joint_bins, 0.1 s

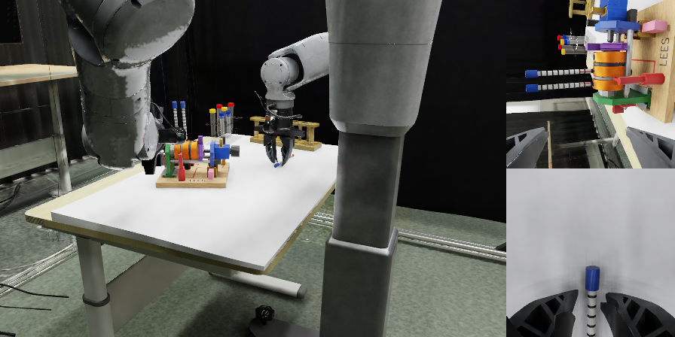R joints -88 -33 59 -92 -26 20 64, 294 -355 13, 0 2 -100, 100 -7 0, 23. L joints 39 -44 9 -82 39 -16 25, 433 7 153, 39 -88 -26, -12 23 -97, 59. Camera -139 736 389, 41 -85 -32, -90 -43 0

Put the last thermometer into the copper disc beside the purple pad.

129 127 127 129 127 128 128 71 128 128 128 128 128 128 128 195
